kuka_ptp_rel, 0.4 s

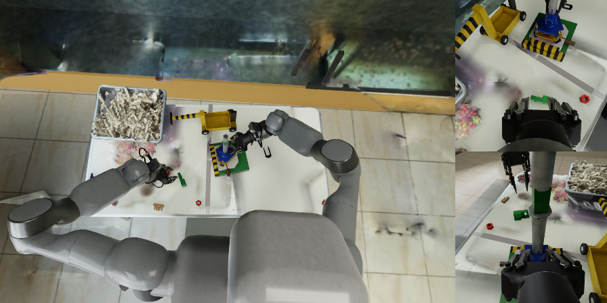R joints 10 72 -90 49 56 16 -53, 491 59 131, -22 67 -70, 95 31 0, 33. L joints 2 -15 73 -102 -51 25 12, 366 289 131, 26 -34 -90, -78 -62 0, 42. Camera 70 47 1388, 32 0 -95, 5 -100 1

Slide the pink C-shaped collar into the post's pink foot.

R: PTP_REL {A1 -0.38, A2 0.24, A3 -0.03, A4 -0.56, A5 -0.04, A6 0.28, A7 0.00}
R: GRIP(0.0)
L: GRIP(40.2)
